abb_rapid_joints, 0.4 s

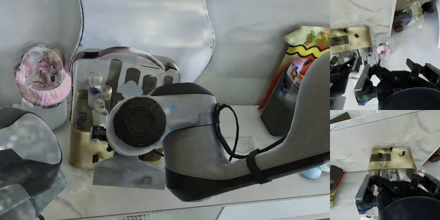R joints 108 -35 -83 -144 -99 132 103, 512 -124 173, 61 -9 -79, 14 99 0, 88. L joints -2 -24 -35 -159 117 149 -138, 443 96 245, 92 5 -38, 3 98 19, 88. Camera -3 -3 751, 70 -28 -66, -20 -96 19
T_ROB_R: MoveAbsJ [107.9,-35.1,-83.5,-144.5,-98.9,132.0,102.9], vmax, fine, tool0;
T_ROB_R: g_MoveTo 88.0;
T_ROB_L: MoveAbsJ [-2.2,-24.4,-35.0,-159.4,116.7,148.8,-138.1], vmax, fine, tool0;
T_ROB_L: g_MoveTo 88.0;

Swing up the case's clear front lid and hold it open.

T_ROB_R: MoveAbsJ [109.7,-35.2,-86.1,-143.3,-99.7,132.9,103.0], vmax, fine, tool0;
T_ROB_R: g_MoveTo 65.7;
